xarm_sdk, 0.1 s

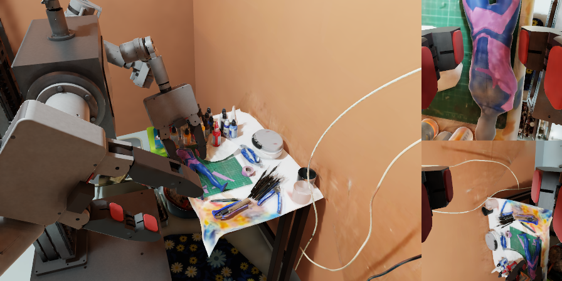R 179 -502 422, 77 2 -64, -64 4 -77, 106. L 327 42 37, 20 -29 -94, -97 -16 -16, 79. Camera 139 -895 884, 22 75 -62, 96 -27 0
right.set_servo_cartesian([179.3, -501.6, 422.1, -129.7, 2.1, -90.6])
right.set_gripper_position(850)
left.set_servo_cartesian([327.5, 42.3, 36.6, -170.4, -18.5, -84.0])
left.set_gripper_position(636)

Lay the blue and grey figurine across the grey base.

right.set_servo_cartesian([179.3, -501.7, 422.1, -129.6, 2.2, -90.6])
left.set_servo_cartesian([327.1, 42.2, 33.6, -170.6, -18.4, -83.8])
left.set_gripper_position(247)
